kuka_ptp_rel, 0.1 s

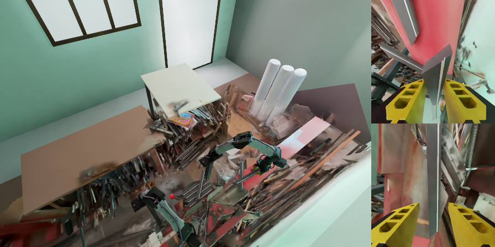R joints 16 117 86 -59 -13 -90, 356 -172 51, -7 22 -97, 96 26 -1, 53. L joints 35 123 106 -85 13 -47, 320 486 104, -5 -32 -95, 99 -11 -1, 28. Camera 496 -287 1349, -54 36 -76, 55 83 0

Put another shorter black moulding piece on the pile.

R: PTP_REL {A1 -0.01, A2 0.06, A3 0.10, A4 -0.11, A5 0.00, A6 0.05}
R: GRIP(53.1)
L: GRIP(0.0)
